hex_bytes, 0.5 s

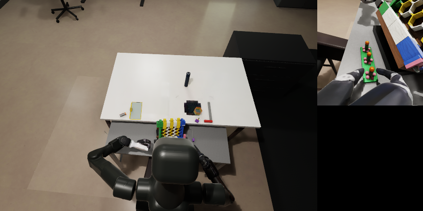R 192 1325 424, -86 50 13, 8 -12 99, 22, tips -10 88 172, -11 130 186, -17 88 124, -37 96 123, -56 103 119. L -54 1270 465, 73 19 65, 54 42 -73, 0, tips -10 107 162, -12 139 166, 6 108 114, 22 106 114, 43 109 112. Camera 1281, 1 85 53, 100 -1 0

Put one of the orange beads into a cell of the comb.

7F97E482080D80C7FCFFF7FF8317EA8027B17E7800800800800800800800800800800800800800800800FFF800800800800800800800800800800800800800800800
